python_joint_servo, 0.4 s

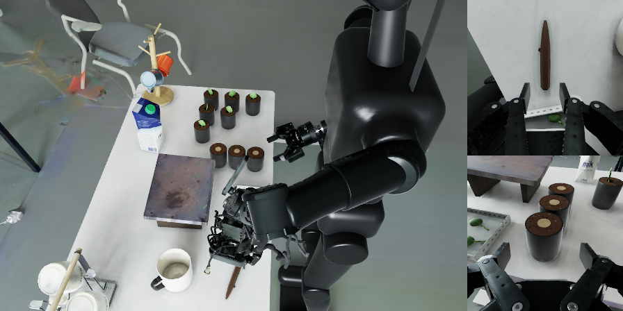R joints -36 -16 52 93 10 18 20, 219 -190 71, 87 25 -42, 28 -96 0, 88. L joints -80 29 33 -91 -43 28 22, 288 242 65, 0 0 -100, 97 -23 0, 43. Camera 240 753 1057, 8 -67 -73, -99 -12 0
right.servo_j([-0.632, -0.279, 0.910, 1.622, 0.181, 0.319, 0.341])
right.gripper.move(0.088)
left.servo_j([-1.404, 0.500, 0.584, -1.581, -0.749, 0.480, 0.390])
left.gripper.move(0.043)

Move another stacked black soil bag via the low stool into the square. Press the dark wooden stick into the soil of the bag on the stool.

right.servo_j([-0.609, -0.259, 0.905, 1.603, 0.181, 0.310, 0.341])
right.gripper.move(0.089)
left.servo_j([-1.382, 0.481, 0.587, -1.553, -0.747, 0.470, 0.381])
left.gripper.move(0.044)
